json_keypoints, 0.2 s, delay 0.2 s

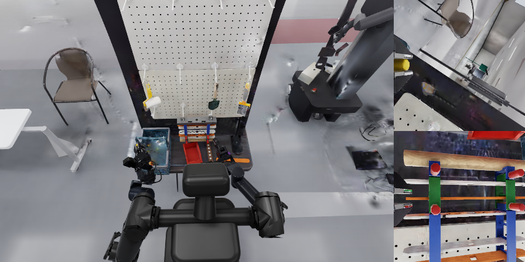R 555 -96 194, 93 37 0, 0 0 100, 12. L 441 363 329, 92 38 -5, 35 -78 52, 15. Camera -156 18 1342, 57 1 -82, 0 -100 -1
{"right": {"points": [443.8, -140.3, 194.3, 555.4, -96.3, 177.6, 555.5, -96.3, 210.1]}, "left": {"points": [330.4, 318.0, 335.3, 447.5, 349.5, 338.2, 435.2, 377.2, 319.8]}}

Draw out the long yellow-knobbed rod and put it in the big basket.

{"right": {"points": [443.8, -140.5, 193.9, 555.4, -96.4, 177.8, 555.5, -96.5, 209.6]}, "left": {"points": [340.1, 303.7, 283.6, 443.8, 364.7, 279.4, 434.0, 377.3, 267.3]}}
